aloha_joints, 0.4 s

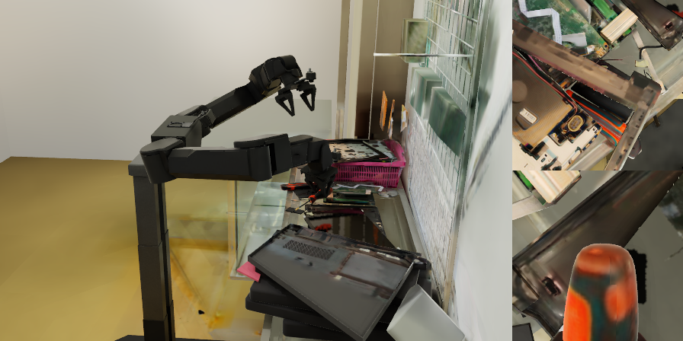R joints -105 35 104 -96 -103 -6 69, 592 -108 75, 15 21 -97, 79 -61 -1, 29. L joints 114 -40 -72 109 103 34 -89, 519 115 289, 38 -32 -87, -64 -77 0, 99. Torso joints 40. Base. Camera 543 -1787 759, -9 94 -34, 100 10 0
[1.982, -0.702, -1.261, 1.898, 1.794, 0.602, -1.554, 0.99, -1.840, 0.616, 1.816, -1.672, -1.803, -0.098, 1.202, 0.29, 0.040, 0.000, 0.000, 0.000]

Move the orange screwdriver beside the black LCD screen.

[1.982, -0.702, -1.261, 1.898, 1.794, 0.602, -1.554, 0.99, -1.840, 0.753, 1.827, -1.768, -1.732, 0.208, 1.200, 0.00, 0.040, 0.000, 0.000, 0.000]
